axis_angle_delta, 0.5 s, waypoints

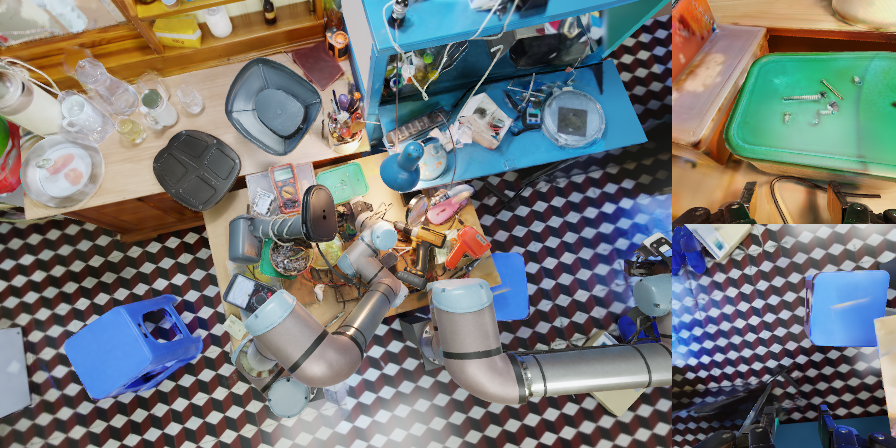R 133 -716 400, 20 -16 -97, 20 97 -12, 37. L 534 -51 42, 53 24 -81, 23 -96 -13, 59. Camera 258 53 1395, 17 -4 -98, -25 -97 0

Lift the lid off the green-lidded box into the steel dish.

right position: 0.0 0.0 0.0; gripper: 3.8
left position: 4.6 1.0 0.4; rotation: 0.04 -0.36 -0.93 15.1; gripper: 6.0
